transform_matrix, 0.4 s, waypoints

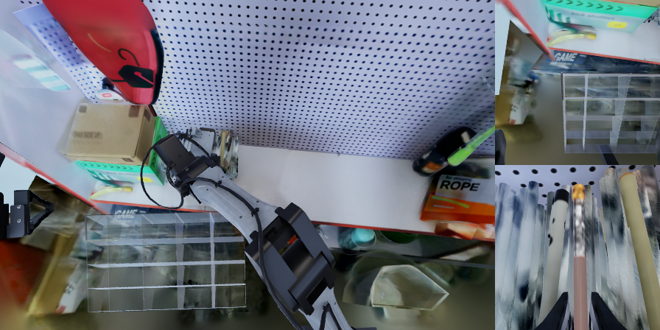R 477 71 83, 69 -7 -72, -14 -99 -4, 16. L 266 358 297, 45 -1 -89, 0 -100 1, 98. Camera 108 -30 706, 48 -2 -88, -5 -100 0
right matrix: 0.711 -0.142 0.689 0.477 -0.131 -0.989 -0.069 0.071 0.691 -0.041 -0.721 0.083; gripper: 0.016
left matrix: 0.895 0.004 0.446 0.266 0.010 -1.000 -0.010 0.358 0.446 0.014 -0.895 0.297; gripper: 0.098

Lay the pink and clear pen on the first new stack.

right matrix: 0.716 -0.139 0.684 0.475 -0.124 -0.990 -0.071 0.072 0.687 -0.035 -0.726 0.109; gripper: 0.015
left matrix: 0.894 0.003 0.448 0.266 0.009 -1.000 -0.011 0.358 0.448 0.014 -0.894 0.297
